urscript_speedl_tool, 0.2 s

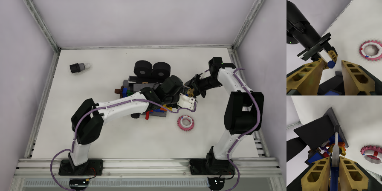R 190 830 494, -74 67 5, 53 63 -56, 16. L 183 784 444, 70 60 38, -22 70 -68, 41. Camera 966, -2 87 49, 100 2 0

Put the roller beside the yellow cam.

speedl(in_tool([0.000, 0.000, 0.000, 0.00, 0.00, 0.00]), a=5) # right
rq_move(255) # right
speedl(in_tool([-0.002, 0.006, 0.018, 0.00, 0.00, 0.00]), a=5) # left
rq_move(144) # left
